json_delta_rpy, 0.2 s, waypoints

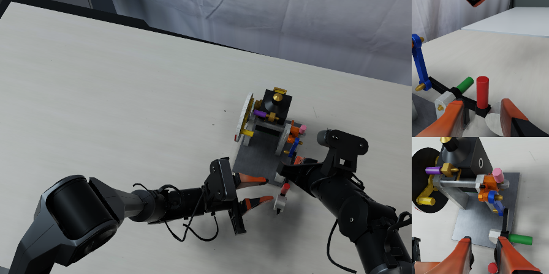R 381 -149 185, 60 33 -73, 10 -94 -34, 22. L 343 -88 90, 42 -89 -16, -91 -42 -2, 31. Camera 68 -32 895, 41 10 -91, 25 -97 0

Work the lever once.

{"right": {"position": {"x": 5.6, "y": -8.3, "z": 10.6}, "rotation": {"roll": 1.5, "pitch": -2.9, "yaw": -0.7}}, "left": {"rotation": {"roll": 0.0, "pitch": 0.1, "yaw": 0.0}}}
